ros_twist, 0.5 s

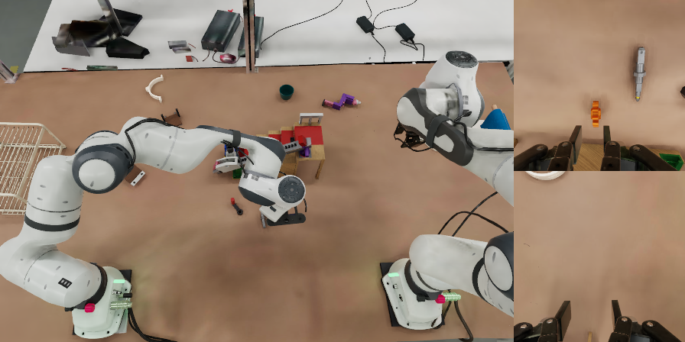R 403 -484 286, 0 0 -100, -99 -12 1, 48. L 283 -92 95, 31 3 -95, -9 100 0, 27. Camera -157 -10 1206, 44 0 -90, -2 -100 -1

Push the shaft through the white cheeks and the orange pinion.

right_twist: {linear: {x: 0.000, y: 0.000, z: 0.000}, angular: {x: 0.00, y: 0.00, z: 0.00}}
right_gripper: {position: 0.048}
left_twist: {linear: {x: 0.019, y: 0.003, z: -0.061}, angular: {x: -0.01, y: -0.02, z: 0.03}}
left_gripper: {position: 0.027}
